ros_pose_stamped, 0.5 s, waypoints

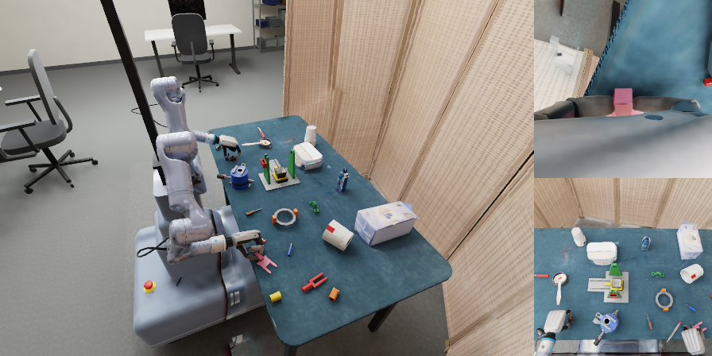R 201 -391 7, 23 -44 -87, 89 46 0, 15, tips -6 111 105, -24 128 132, -28 82 82, -48 88 81, -64 89 70. L 246 264 21, 0 -26 -97, 100 -1 0, 24, tips -17 108 105, -2 129 134, 8 89 66, 27 85 67, 45 85 61. Camera 66 -923 873, 24 73 -65, 95 -32 -1
right_pose: {position: {x: 0.2007, y: -0.3907, z: 0.0075}, orientation: {x: 0.502, y: 0.826, z: -0.135, w: 0.219}}
right_gripper: {position: 0.0151}
right_thumb: {thumb_x: -0.0061, thumb_y: 0.1108, thumb_z: 0.1045}
right_index: {index_x: -0.0240, index_y: 0.1283, index_z: 0.1321}
right_middle: {middle_x: -0.0280, middle_y: 0.0819, middle_z: 0.0820}
right_ring: {ring_x: -0.0479, ring_y: 0.0876, ring_z: 0.0810}
right_little: {little_x: -0.0642, little_y: 0.0894, little_z: 0.0699}
left_pose: {position: {x: 0.2459, y: 0.2645, z: 0.0212}, orientation: {x: 0.703, y: 0.699, z: -0.093, w: 0.094}}
left_gripper: {position: 0.0238}
left_thumb: {thumb_x: -0.0172, thumb_y: 0.1076, thumb_z: 0.1050}
left_index: {index_x: -0.0021, index_y: 0.1292, index_z: 0.1344}
left_middle: {middle_x: 0.0082, middle_y: 0.0887, middle_z: 0.0663}
left_ring: {ring_x: 0.0272, ring_y: 0.0854, ring_z: 0.0673}
left_little: {little_x: 0.0450, little_y: 0.0847, little_z: 0.0608}

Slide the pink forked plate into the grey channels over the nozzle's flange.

right_pose: {position: {x: 0.2040, y: -0.3903, z: 0.0440}, orientation: {x: 0.501, y: 0.826, z: -0.135, w: 0.219}}
right_gripper: {position: 0.0000}
right_index: {index_x: -0.0241, index_y: 0.1289, index_z: 0.1323}
left_pose: {position: {x: 0.2460, y: 0.2599, z: 0.0533}, orientation: {x: 0.723, y: 0.678, z: -0.096, w: 0.090}}
left_gripper: {position: 0.0000}
left_thumb: {thumb_x: -0.0171, thumb_y: 0.1071, thumb_z: 0.1059}
